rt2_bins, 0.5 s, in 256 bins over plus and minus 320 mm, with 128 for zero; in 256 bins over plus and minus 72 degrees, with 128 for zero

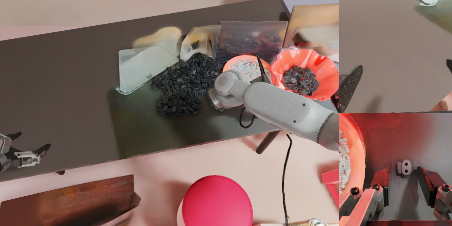R 595 -299 12, 17 -54 -82, -95 -30 0, 35. L 438 437 122, 72 -27 -64, -35 -94 0, 99. Camera 159 3 855, 45 4 -89, 2 -100 -4

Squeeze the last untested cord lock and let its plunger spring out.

0 128 128 128 128 128 128 236 128 128 128 128 128 128 0
